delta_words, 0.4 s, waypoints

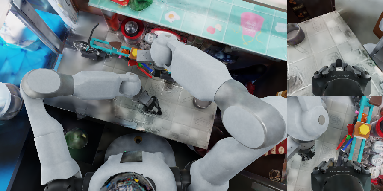R 50 950 281, -7 99 8, 5 -8 100, 24. L 83 1149 115, 49 81 -31, -63 9 -77, 19. Camera 1182, 0 98 18, 100 0 0

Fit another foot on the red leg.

R right 0 tipaway 0 close 1 L up 17 away 58 tipaway 21 cw 2 tipright 13 close 13
